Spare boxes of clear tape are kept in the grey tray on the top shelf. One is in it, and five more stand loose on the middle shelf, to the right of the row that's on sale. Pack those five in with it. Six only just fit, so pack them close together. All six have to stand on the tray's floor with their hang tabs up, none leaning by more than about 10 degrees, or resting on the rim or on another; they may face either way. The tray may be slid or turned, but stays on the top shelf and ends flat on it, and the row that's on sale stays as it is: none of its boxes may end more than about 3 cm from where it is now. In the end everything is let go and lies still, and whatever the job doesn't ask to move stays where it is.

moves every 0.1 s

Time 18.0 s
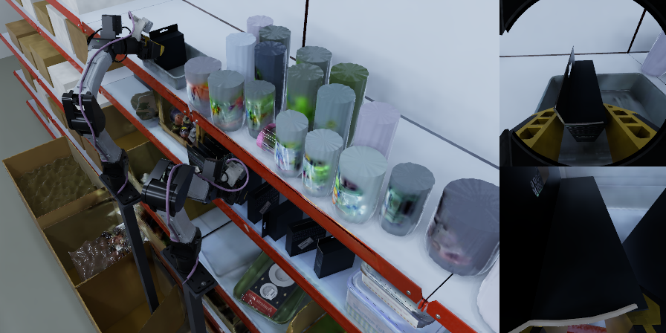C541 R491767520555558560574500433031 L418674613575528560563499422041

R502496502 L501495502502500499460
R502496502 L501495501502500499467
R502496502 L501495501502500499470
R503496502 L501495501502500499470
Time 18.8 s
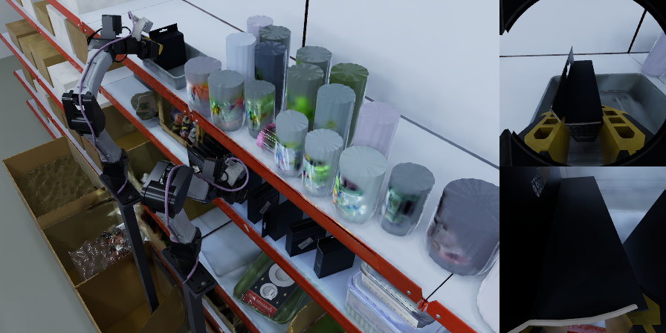C541 R491764520555555562574501433031 L418674613575528560563499422030

R497441500515499490490 L501495501
R483453483508493491490 L501480500506501499490
R470472468499487493490 L501464499510501498490
R462494459488479496490 L497451505513502498490
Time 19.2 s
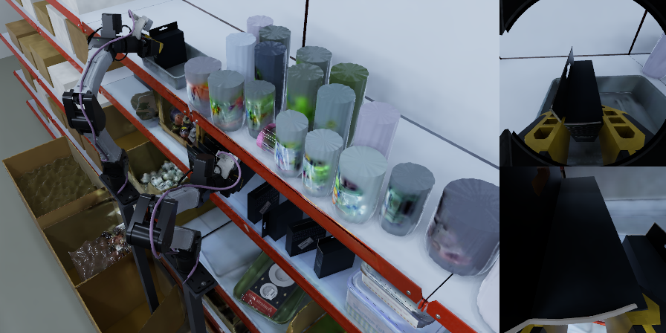C541 R486747515555541573579503438031 L418671615575526561563501423030

R458508458479472498490 L493444509515503498490
R455508458476466497490 L487458516511504499490
R452500457477461495490 L481477522507504501490
R449484466485457492490 L482499521501504502490
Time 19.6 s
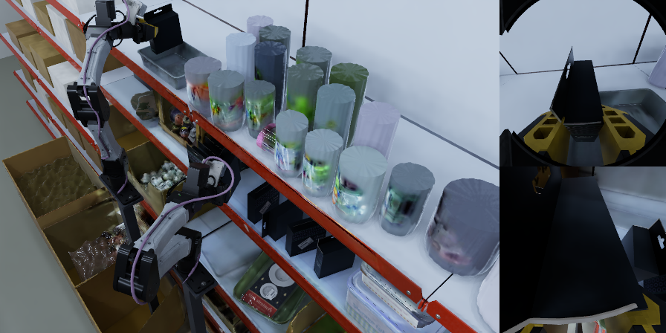C541 R476746502536551578592490463031 L413661623574520564564507423031

R444475475492452491490 L485512517498504502490
R441471491500448489490 L492518506497504501490
R441467502507446488490 L497520499497503501490
R445458513516446486490 L499523496496502500490
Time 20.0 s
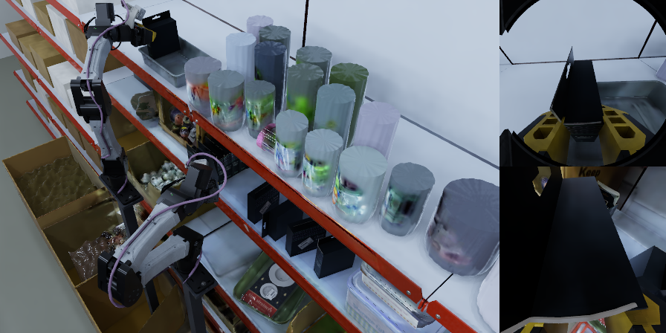C541 R463741498507553585598480504031 L410670628575526561563500423031

R450450518522446484490 L499520495497501501490
R459448518525452484490 L499504493
R466446517528457484490 L499497493503501501490
R474451513527467487490 L499497494502501500524
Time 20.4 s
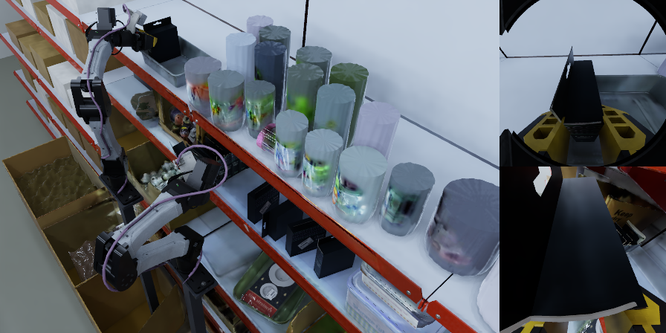C541 R455732503477541588587468538031 L410674628575527561563499422032

R480457509523474489490 L499497494502501500524
R485466504518482492490 L499497494502501500521
R488473502513488495490 L499497494
R491478500510492497490 L493497490
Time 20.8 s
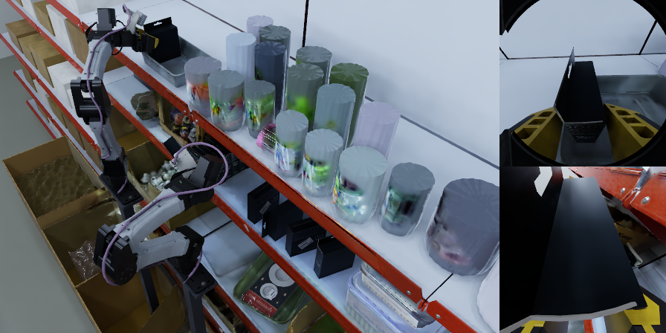C541 R452727505467533589579458545031 L410674628575526561563500423054

R492481500508493498490 L487498485500501501500
R492482499507494498490 L482496475
R493483499506495498490 L481495466499503502500
R493483499506495499490 L490496453500508503513
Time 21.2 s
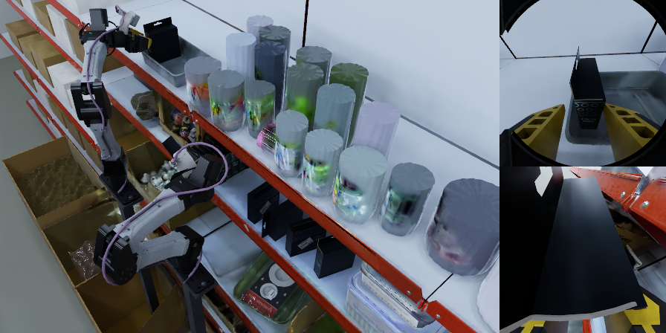C541 R452727505466532589578457545030 L404673624573527563565502424057

R493484499506495499490 L499497444501511504513
R493483499506495499490 L517500433503517505508
R493483499506495499490 L529504425505522506500
R493484499506495499490 L538513418507526508500
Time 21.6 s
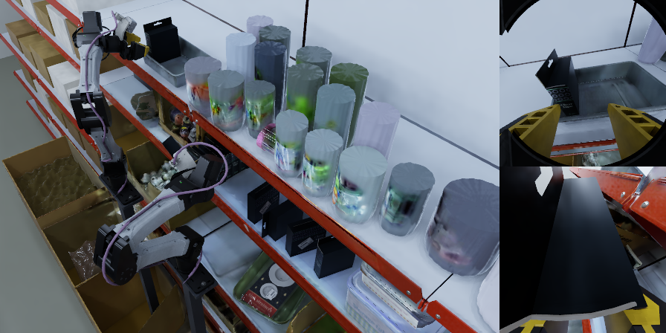C541 R452727505466532589578457545030 L407671607578528555554512417067

R493483499506495499490 L542522415507529508500
R493484499506495499490 L540528414507530508500
R493483499506495499490 L535529414508531508500
R493484499506495499490 L530531415509534508500
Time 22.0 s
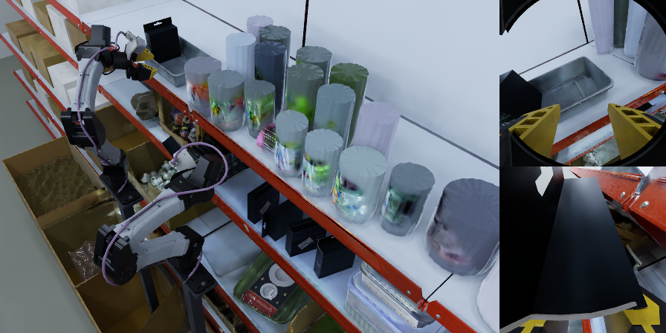C541 R452727505466532589578457545030 L419678581589531533525527407067

R493483499506495499490 L528532415509536509500
R493483499506495499490 L524535416508540509500
R493484499506495499490 L520536416509542509500
R493484499506495499490 L512537424508542510500
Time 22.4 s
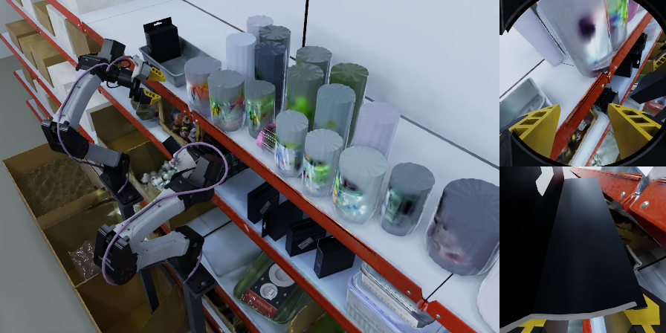C541 R452727505466532589578457545030 L428687554593536495480540410067

R493484499506495499490 L507537428509542510500
R493484499506495499490 L501534434510540510500
R493483499506495499490 L496533437510539509500
R494485499505496499490 L492528448509533508500
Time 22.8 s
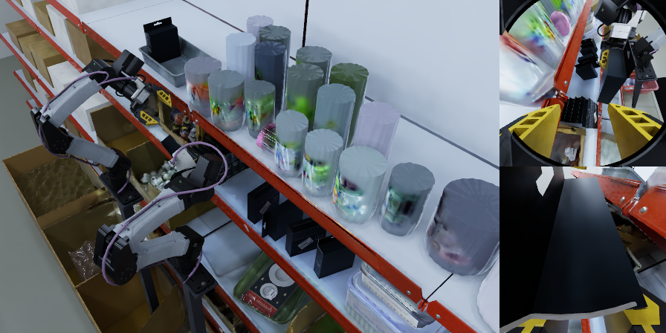C541 R451725505465530588577456546030 L430696532579545458439546435067

R496488499504497499490 L490525458508527507500
R497493499503498499490 L490519472505519506500
R498494499 L491516481503513506500
R498494499 L493511490501507505500
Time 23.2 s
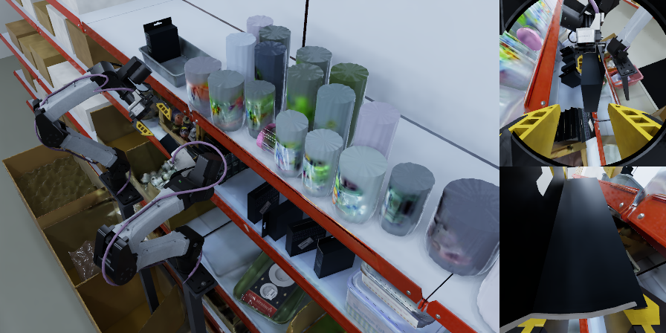C541 R451724505464529589576455546030 L429700523568550446427550454067

R498495500 L493509494500503505500
R498495500 L493507496499502505500
R498495500 L493506496498501505500
R499496499 L493505496498501505500
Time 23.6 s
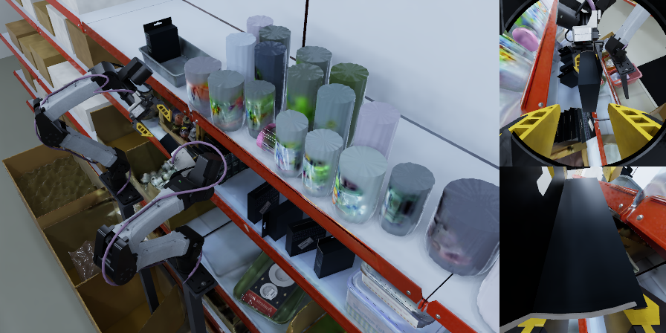C541 R451724505464529589576454546030 L429701523567551446426550455067

R499496499 L493505496498501505500
R499496499 L493505496498501505500
R498496499 L493505496497501505500
R499496499 L493505495497502504500
R499497499 L493505495497502504500
R499497499 L493505495497501505500
R499497499 L493504495497501505500
R499497499 L493504495497501504500
R499497499 L493504496497501504500
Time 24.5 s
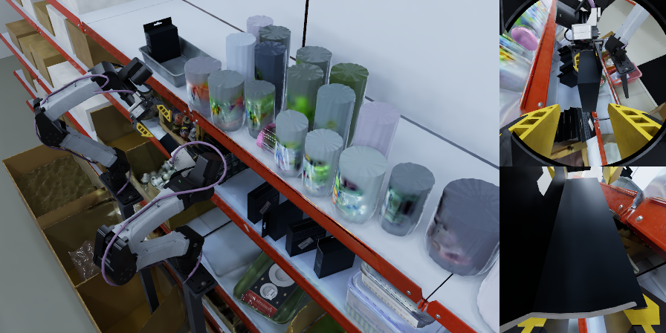C541 R451723505463528589576454546030 L429701523567551446426550456067

R499497500 L493504496497501505500
R499498500 L493504496497501505500
L493504495497501504500
L493504496497501504500
L493504496497501504500
L494507492497502505500
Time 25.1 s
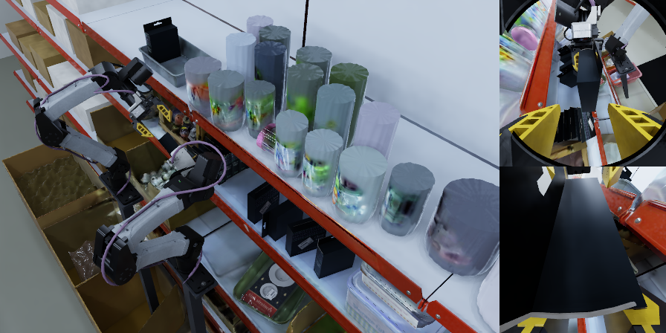C541 R451723505463528589575453546030 L429702523567551446426550456067

R500500500 L496511487496502507500
L499515482496502507500
L503516481496501507500
L509513484497498505500
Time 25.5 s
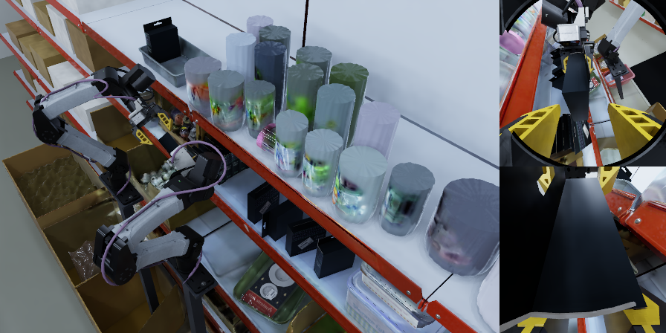C541 R450723505463528589575453546030 L429706517561553441421546460067

L514511487497496503500
L514508491498495502500
L512506494498495501500
L508502499498495501500
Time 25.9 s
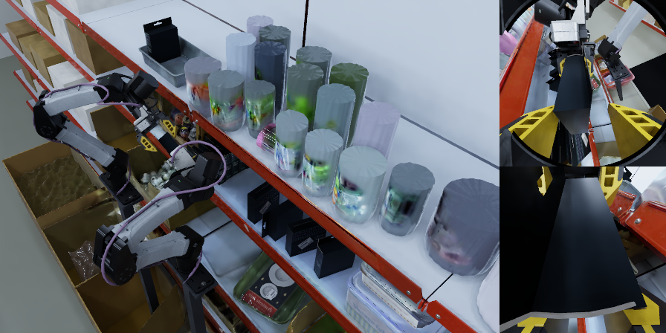C541 R450723505463528589575453546030 L433709513561553441421545458067

L503502501498496502500
L500501501499497502460
L498502500499499502460
L496503499499499503460
